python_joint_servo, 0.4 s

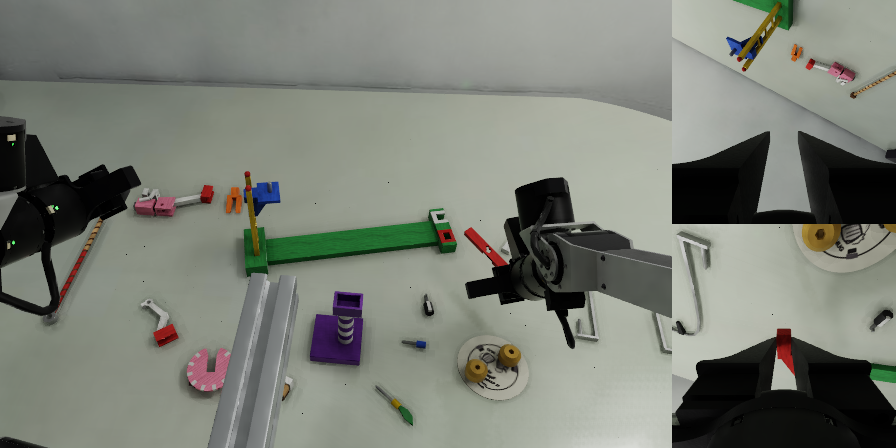R joints 10 86 43 -17 8 -6, 337 -259 88, 50 -6 -86, -18 97 -18, 14. L joints -9 48 50 -34 -1 -33, 286 251 281, 83 -11 -54, -17 88 -44, 25. Camera -122 -37 708, 66 5 -75, 8 -100 0
right.servo_j([0.173, 1.500, 0.742, -0.294, 0.142, -0.099])
right.gripper.move(0.014)
left.servo_j([-0.151, 0.840, 0.866, -0.598, -0.025, -0.568])
left.gripper.move(0.025)

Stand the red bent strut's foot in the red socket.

right.servo_j([0.348, 1.395, 0.719, -0.245, 0.311, -0.109])
right.gripper.move(0.000)
left.servo_j([-0.274, 0.896, 0.871, -0.503, -0.036, -0.805])
left.gripper.move(0.026)
